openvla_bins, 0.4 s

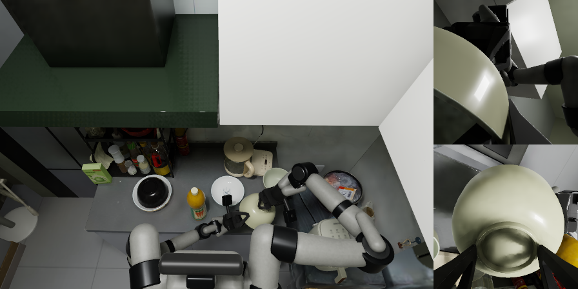R 195 236 1041, -34 58 74, -86 14 -50, 60. L 123 279 1044, 56 -43 -71, -76 7 -64, 6. Camera 1290, -2 -56 -83

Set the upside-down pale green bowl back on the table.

129 126 126 128 128 128 163 128 129 129 127 128 128 0
